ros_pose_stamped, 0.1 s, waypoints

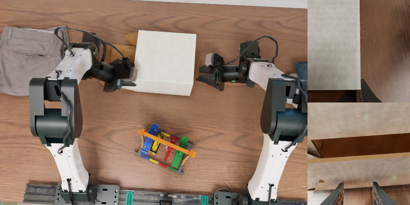R 432 -97 43, 8 90 -42, 99 -11 -4, 30. L 372 134 74, -5 -76 -65, -100 5 1, 3. Camera 48 39 921, 29 2 -96, 6 -100 0
right_pose: {position: {x: 0.4320, y: -0.0968, z: 0.0430}, orientation: {x: -0.633, y: -0.556, z: -0.390, w: 0.371}}
right_gripper: {position: 0.0299}
left_pose: {position: {x: 0.3722, y: 0.1336, z: 0.0744}, orientation: {x: 0.628, y: -0.657, z: 0.284, w: 0.306}}
left_gripper: {position: 0.0030}

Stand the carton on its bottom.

right_pose: {position: {x: 0.4311, y: -0.0829, z: 0.0710}, orientation: {x: -0.604, y: -0.563, z: -0.412, w: 0.386}}
right_gripper: {position: 0.0296}
left_pose: {position: {x: 0.3699, y: 0.1295, z: 0.0744}, orientation: {x: 0.624, y: -0.666, z: 0.278, w: 0.301}}
left_gripper: {position: 0.0000}
